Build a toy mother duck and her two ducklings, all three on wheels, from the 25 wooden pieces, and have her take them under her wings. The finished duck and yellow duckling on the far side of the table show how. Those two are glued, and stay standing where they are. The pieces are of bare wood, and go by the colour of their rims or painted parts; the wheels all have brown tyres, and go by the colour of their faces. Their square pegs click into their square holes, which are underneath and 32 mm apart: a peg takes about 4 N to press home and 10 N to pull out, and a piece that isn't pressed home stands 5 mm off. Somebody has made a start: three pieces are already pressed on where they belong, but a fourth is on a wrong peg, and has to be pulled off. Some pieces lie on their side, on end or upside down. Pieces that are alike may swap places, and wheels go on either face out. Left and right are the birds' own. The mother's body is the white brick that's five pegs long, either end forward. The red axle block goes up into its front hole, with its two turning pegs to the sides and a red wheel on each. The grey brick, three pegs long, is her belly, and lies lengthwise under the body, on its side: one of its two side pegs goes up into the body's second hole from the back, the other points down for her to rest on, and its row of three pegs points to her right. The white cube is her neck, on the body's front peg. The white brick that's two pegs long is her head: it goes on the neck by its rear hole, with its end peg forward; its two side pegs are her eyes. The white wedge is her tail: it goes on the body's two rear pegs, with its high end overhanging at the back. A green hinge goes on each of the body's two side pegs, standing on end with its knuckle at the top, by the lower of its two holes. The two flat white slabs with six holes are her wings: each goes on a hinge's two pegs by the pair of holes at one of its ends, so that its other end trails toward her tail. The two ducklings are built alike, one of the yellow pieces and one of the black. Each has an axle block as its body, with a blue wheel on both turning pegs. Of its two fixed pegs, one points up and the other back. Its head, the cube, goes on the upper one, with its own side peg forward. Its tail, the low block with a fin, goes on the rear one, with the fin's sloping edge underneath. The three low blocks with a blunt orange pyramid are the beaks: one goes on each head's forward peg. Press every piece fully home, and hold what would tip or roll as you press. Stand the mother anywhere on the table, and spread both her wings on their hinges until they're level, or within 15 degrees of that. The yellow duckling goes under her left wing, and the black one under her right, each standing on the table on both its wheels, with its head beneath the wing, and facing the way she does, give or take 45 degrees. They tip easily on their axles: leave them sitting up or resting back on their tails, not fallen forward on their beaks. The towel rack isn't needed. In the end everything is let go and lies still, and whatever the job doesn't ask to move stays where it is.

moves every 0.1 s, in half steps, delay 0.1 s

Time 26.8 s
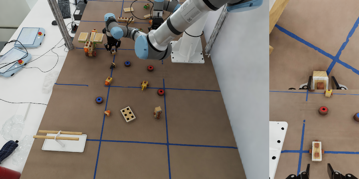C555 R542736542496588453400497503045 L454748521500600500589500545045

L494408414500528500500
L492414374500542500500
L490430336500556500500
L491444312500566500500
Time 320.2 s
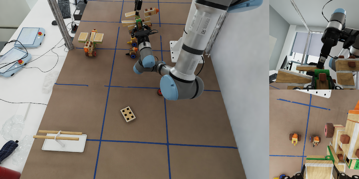C555 R501669528482596480511482402063 L505669506483475595598482513032

hold
hold
hold
hold
R502498500500500500514
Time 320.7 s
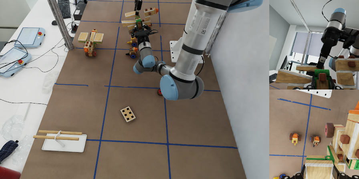C555 R501669528482596480511482402063 L505669506483475595598482513032

R502498500500500500514
R502498500500500500514
R502498500500500500514
R502492500500500500511
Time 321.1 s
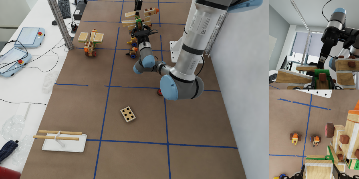C555 R501669528482596481511482402072 L505669506483475595598482513032

R502488502
R504470506
R509452512
R505442530499482512500
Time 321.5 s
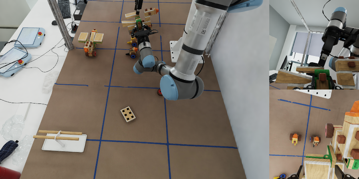C555 R502667528482596481511482402077 L505669506483475595598482513032

R502436546499464524500
R499462560500438542500 L498500502500502494490
R493492570501418556500 L498502504497502488490
R497520568503406568500 L495510512497506470490
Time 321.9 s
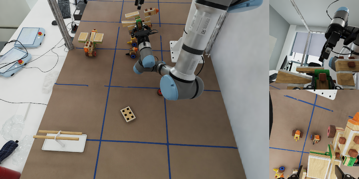C555 R503661532477595477526484405077 L505669506483475595598482513032

R505540562504400576500 L491516520494508454490
R517548557506400584500 L485524529493510436490
R529550553508402590500 L482528535490512422490
R542548550511406596468 L482530541490514412490
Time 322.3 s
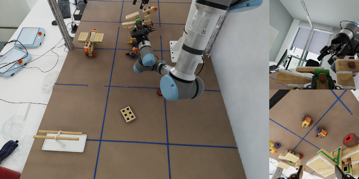C555 R503666540459583463569502427077 L504671508482481597592462510032

R554544549511412602468 L480532543489514406490
R567542551513420607468 L480532545489514404490
R577538554515426611490 L480532545489514402490
R579540556522438615483 L480532547489514402490
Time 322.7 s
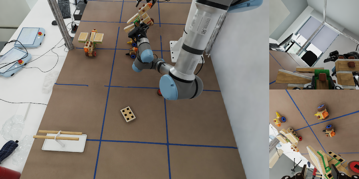C555 R509671544445567450582533454054 L502675513483491598575434507032

R577546558524450617500 L480532547489514402490
R548546544521466597500 L480534547489514402490
R521546527518480573500 L480536545487516403490
R503536514512490547500 L480536545487516403490
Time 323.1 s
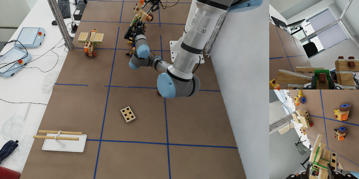C555 R517675549432542439566572477045 L500678519488501599543410507032

R492528504507496526500 L480534545487516403490
R492518500505498514500 L480534545487514403490
R494510498502500506500 L480534545489514402490
R496506500 L480534545489514402490
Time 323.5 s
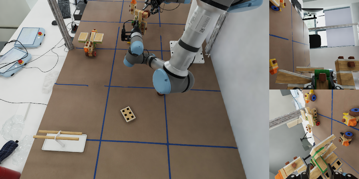C555 R517679550429534439555581481045 L498682524497509600504401510032

R496504500 L480532543489514404490
R498504502 L482528539490514414490
R498502502 L484524535490512424490
L487518527493510440490
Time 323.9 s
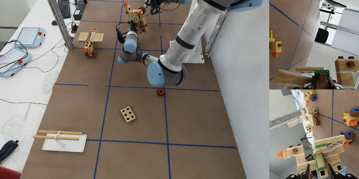C555 R517679550428534439554582482045 L496686530507513599466407514032

L489512519494506456490
L493508512497504472490
L494504506497502484490
L496502502498502492490
